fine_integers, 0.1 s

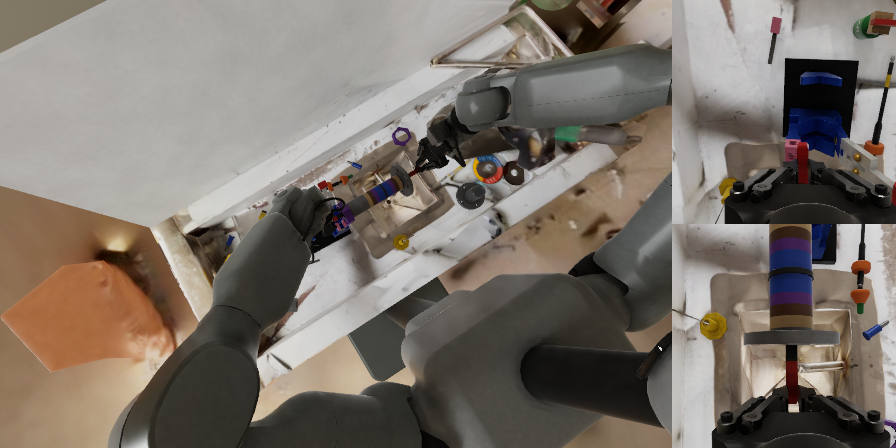R 407 -188 256, 0 16 -99, 100 -1 0, 12. L 409 117 255, 0 -20 -98, 100 0 0, 12. Camera 264 182 1069, 16 -9 -98, -52 -85 0
40702,-18805,25551,-21484,-21259,-1650,1203,40936,11673,25546,21211,21132,-2089,1174

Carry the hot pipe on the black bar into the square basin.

40079,-22861,25583,-21486,-21246,-1657,0,39879,7525,25362,21124,21192,-2199,0
